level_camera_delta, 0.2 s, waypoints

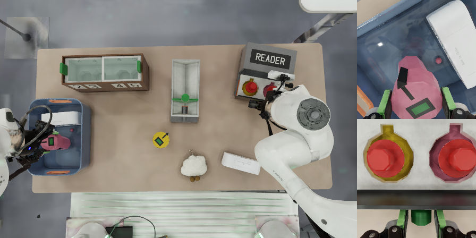R 304 791 113, 3 98 20, 98 1 -20, 32. L -457 720 -22, 0 100 0, 40 0 92, 60. Camera 845, -1 100 8, 100 1 0

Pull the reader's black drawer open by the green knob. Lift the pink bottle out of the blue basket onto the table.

R500498498500500500513 L504443498500500500461
